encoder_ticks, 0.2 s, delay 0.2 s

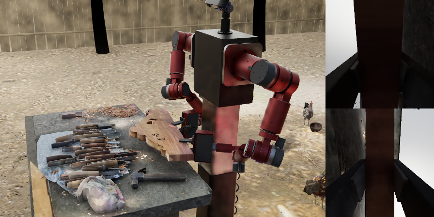R joints -76 118 64 64 23 -134 -93, 191 -145 74, 96 26 5, -5 -1 100, 32. L joints 68 83 33 -70 75 89 -35, 243 75 79, 90 -43 4, 5 1 -100, 32. Camera 910 1612 876, -33 -88 -34, -94 35 0
1188,3388,2778,2771,2309,526,992,32,2822,2993,2420,1255,2905,3060,1650,32

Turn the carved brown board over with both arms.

1231,3378,2819,2807,2271,510,988,0,2795,2982,2404,1211,2898,3043,1687,0
